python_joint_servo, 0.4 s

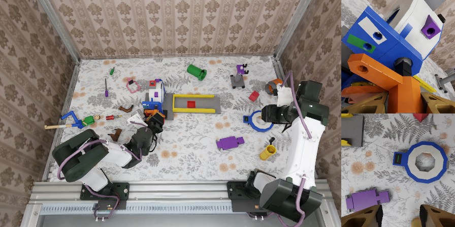R joints -24 63 67 -69 -17 -19, 239 -358 219, 48 8 -87, 0 -100 -10, 34. L joints -50 89 17 60 -36 -55, 300 92 117, 95 -24 -18, -3 -68 73, 26. Camera -158 1 948, 49 3 -87, 0 -100 -3
right.servo_j([-0.415, 1.093, 1.178, -1.211, -0.293, -0.329])
right.gripper.move(0.034)
left.servo_j([-0.872, 1.557, 0.304, 1.050, -0.632, -0.957])
left.gripper.move(0.026)

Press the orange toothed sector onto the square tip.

right.gripper.move(0.035)
left.servo_j([-0.850, 1.573, 0.318, 1.056, -0.610, -0.950])
left.gripper.move(0.000)
